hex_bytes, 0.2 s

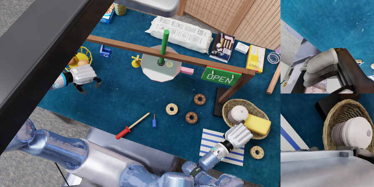R 436 1039 209, 14 85 51, 69 -46 57, 36, tips -23 78 134, -29 132 134, -29 83 76, -47 87 73, -63 88 64. L -224 940 368, 17 89 -43, 84 9 53, 43, tips 33 78 135, 38 139 133, 36 85 76, 53 87 71, 70 91 66. Camera 1083, 0 94 35, 100 0 0

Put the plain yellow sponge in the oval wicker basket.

8037FF8027F37F5813FFF80F8CA7AD81B72B7AB80080080080080080080080080080080080080080080084C800800800800800800800800800800800800800800800
